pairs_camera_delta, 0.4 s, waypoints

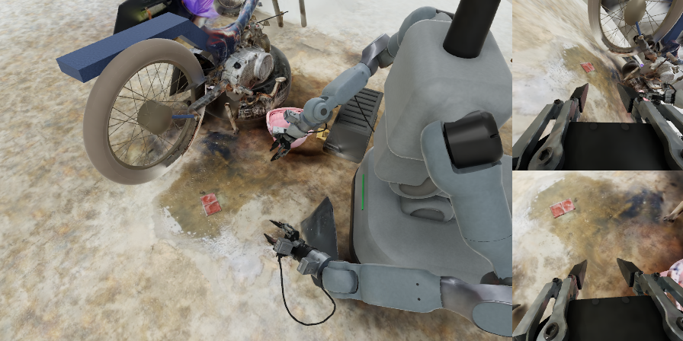R 68 -69 1315, -54 53 65, -3 -79 62, 57. L 45 200 1035, -64 -35 68, 36 -92 -14, 52. Camera 1151, 0 -60 -80

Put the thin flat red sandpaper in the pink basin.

R: position x=-107 y=+102 z=-42 rotation rx=-0.4 ry=-12.2 rz=-7.7 grip=+1 | L: rotation rx=-0.1 ry=+0.0 rz=+0.0 grip=-1
